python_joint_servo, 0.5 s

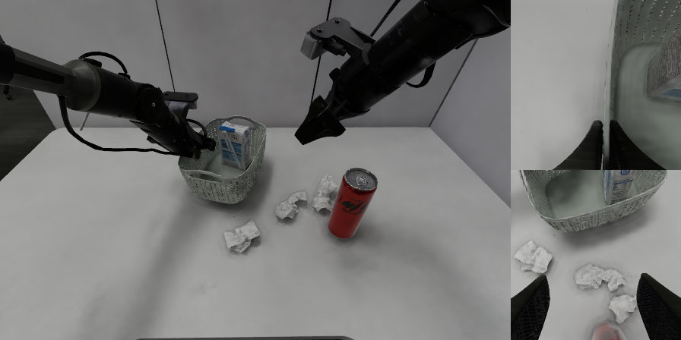R joints 21 93 -75 22 50 -44, 354 -101 231, 32 46 -83, 82 -58 -1, 60. L joints -20 118 -78 -1 21 -4, 475 128 76, 48 -19 -86, -27 -96 6, 2. Camera 20 -9 441, 74 0 -68, 0 -100 1
right.servo_j([0.374, 1.620, -1.305, 0.382, 0.869, -0.771])
right.gripper.move(0.060)
left.servo_j([-0.346, 2.063, -1.367, -0.016, 0.366, -0.075])
left.gripper.move(0.002)

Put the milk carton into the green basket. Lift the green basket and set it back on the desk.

right.servo_j([0.369, 1.603, -1.298, 0.384, 0.870, -0.769])
right.gripper.move(0.062)
left.servo_j([-0.348, 2.100, -1.339, -0.005, 0.302, -0.074])
left.gripper.move(0.032)
